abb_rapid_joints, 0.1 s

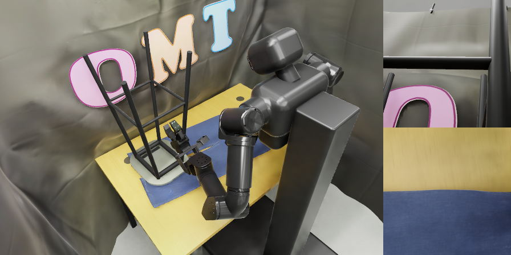R joints -7 -26 67 -119 12 69 32, 213 23 48, 6 40 -92, 99 -16 0, 44. L joints 32 29 -9 -116 -66 23 57, 364 303 396, 70 4 71, 71 5 -71, 74. Camera -491 762 1208, 62 -42 -66, -61 -79 -7
T_ROB_R: MoveAbsJ [-6.8,-26.2,67.4,-119.1,11.9,69.4,31.6], vmax, fine, tool0;
T_ROB_R: g_MoveTo 44.2;
T_ROB_L: MoveAbsJ [31.9,29.2,-8.8,-115.9,-66.0,23.0,57.2], vmax, fine, tool0;
T_ROB_L: g_MoveTo 73.9;

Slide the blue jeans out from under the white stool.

T_ROB_R: MoveAbsJ [-6.1,-25.8,66.8,-115.9,11.6,66.2,30.6], vmax, fine, tool0;
T_ROB_R: g_MoveTo 43.3;
T_ROB_L: MoveAbsJ [29.2,29.4,-8.8,-116.9,-65.9,23.4,53.5], vmax, fine, tool0;
T_ROB_L: g_MoveTo 68.3;
